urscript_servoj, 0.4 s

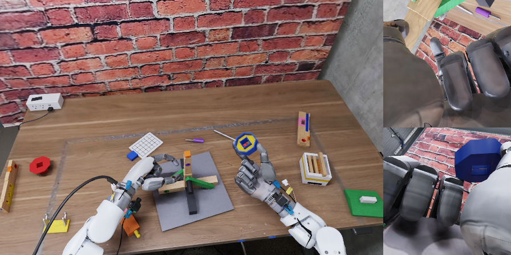R joints -76 -1 16 -107 72 -45 34, 456 -156 261, 23 37 90, -55 -71 43, 59, tips -65 -132 232, -63 -204 233, -26 -147 132, -5 -150 127, 11 -158 120. L joints 61 37 21 -96 5 -22 -3, 490 46 133, 2 -87 -50, 100 3 0, 32, tips -74 147 217, -72 188 217, -34 149 119, -14 153 120, 4 157 115. Camera 41 66 873, 64 -10 -76, -15 -99 0
servoj([-1.3226, -0.0121, 0.2825, -1.8653, 1.2532, -0.7863, 0.5935]) # right
rq_move(95) # right
set_thumb([-0.065, -0.132, 0.232]) # right
set_index([-0.063, -0.204, 0.233]) # right
set_middle([-0.026, -0.147, 0.132]) # right
set_ring([-0.005, -0.150, 0.127]) # right
set_little([0.011, -0.158, 0.120]) # right
servoj([1.0693, 0.6453, 0.3637, -1.6774, 0.0916, -0.3908, -0.0463]) # left
rq_move(169) # left
set_thumb([-0.074, 0.147, 0.217]) # left
set_index([-0.072, 0.188, 0.217]) # left
set_middle([-0.034, 0.149, 0.119]) # left
set_ring([-0.014, 0.153, 0.120]) # left
set_little([0.004, 0.157, 0.115]) # left

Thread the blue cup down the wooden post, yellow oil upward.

servoj([-1.3366, 0.0031, 0.2751, -1.8767, 1.2613, -0.7884, 0.5824]) # right
rq_move(211) # right
rq_move(162) # left
set_middle([-0.034, 0.149, 0.120]) # left
